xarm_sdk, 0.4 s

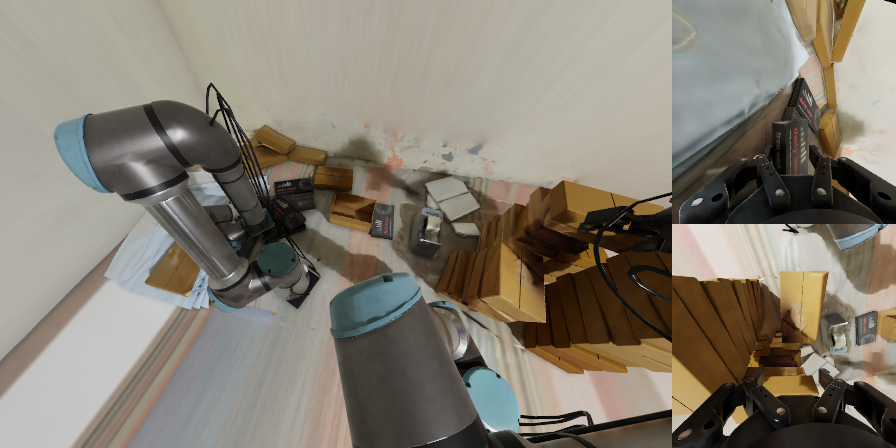R 381 -367 414, 48 1 -88, -2 100 0, 87. L 211 606 66, 81 -8 -57, 55 -20 81, 63. Camera -124 2 760, 50 33 -80, 55 -84 0
right.set_servo_cartesian([380.6, -366.5, 413.9, 179.9, 28.4, -178.7])
right.set_gripper_position(844)
left.set_servo_cartesian([211.3, 605.9, 66.0, 125.4, -6.9, 79.4])
left.set_gripper_position(607)

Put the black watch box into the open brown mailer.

left.set_servo_cartesian([217.0, 605.0, 61.9, 125.5, -6.7, 79.4])
left.set_gripper_position(604)
